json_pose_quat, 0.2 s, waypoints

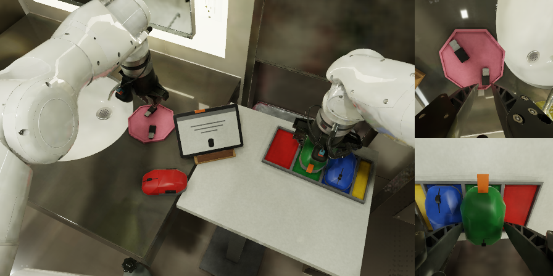R 531 -267 57, 20 -6 -98, 30 95 0, 62. L 631 186 47, 15 0 -99, 42 91 6, 28. Camera 85 -56 705, 56 8 -83, 15 -99 0
{"right": {"position": [0.531, -0.267, 0.057], "rotation": [0.102, 0.152, 0.983, -0.015], "gripper": 0.062}, "left": {"position": [0.631, 0.186, 0.047], "rotation": [0.076, 0.215, 0.974, 0.016], "gripper": 0.028}}

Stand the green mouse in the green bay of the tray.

{"right": {"position": [0.532, -0.267, 0.050], "rotation": [0.103, 0.153, 0.983, -0.015], "gripper": 0.021}, "left": {"rotation": [0.076, 0.214, 0.974, 0.017]}}
